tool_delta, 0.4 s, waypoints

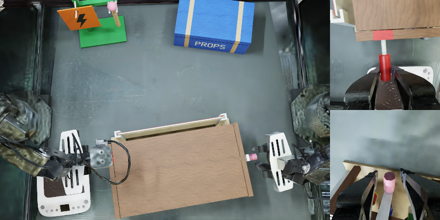R 259 888 53, -24 94 22, 17 27 -95, 34. L -214 830 37, 25 97 4, 14 1 -99, 16. Camera 949, -1 98 21, 100 1 0

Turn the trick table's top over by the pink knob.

R484501502500499502501 L500500500500500500490
